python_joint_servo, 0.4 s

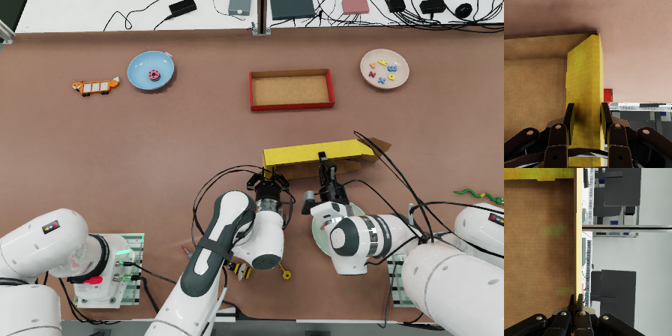R joints 144 27 -59 -156 -91 121 80, 297 -184 156, 98 11 -16, 16 2 99, 4. L joints 34 -68 -114 -129 -3 163 84, 272 -13 85, 83 -5 -55, 5 100 -2, 31. Camera -12 26 938, 33 2 -94, -1 -100 -2
right.servo_j([2.519, 0.471, -1.029, -2.718, -1.596, 2.120, 1.403])
right.gripper.move(0.004)
left.servo_j([0.588, -1.195, -1.996, -2.252, -0.060, 2.851, 1.461])
left.gripper.move(0.031)

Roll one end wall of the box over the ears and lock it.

right.servo_j([2.524, 0.460, -1.027, -2.720, -1.599, 2.128, 1.394])
right.gripper.move(0.000)
left.servo_j([0.643, -1.173, -2.005, -2.140, -0.084, 2.641, 1.443])
left.gripper.move(0.021)
